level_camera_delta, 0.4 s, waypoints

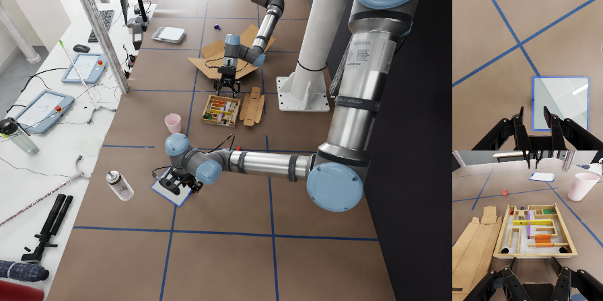R -8 1007 1050, -13 81 -58, -98 0 22, 79. L -157 969 487, 0 100 0, -84 0 55, 48. Camera 1020, 0 82 57, 100 1 0

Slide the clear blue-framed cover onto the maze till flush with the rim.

R500500500500500500501 L500516502500501500481
